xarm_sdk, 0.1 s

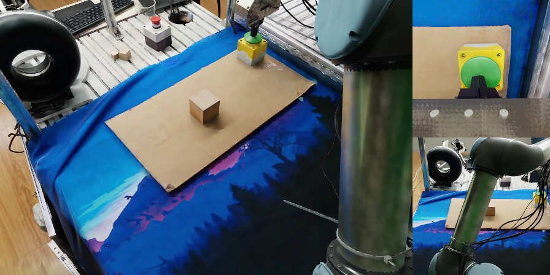R 697 -287 109, 0 0 -100, 3 -100 0, 0. Camera 178 361 629, 45 -40 -79, -64 -77 2
arm.set_servo_cartesian([697.4, -287.1, 108.7, 179.8, 0.2, 1.6])
arm.set_gripper_position(0)

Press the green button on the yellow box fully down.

arm.set_servo_cartesian([696.0, -287.6, 118.7, 179.8, 0.3, 1.6])
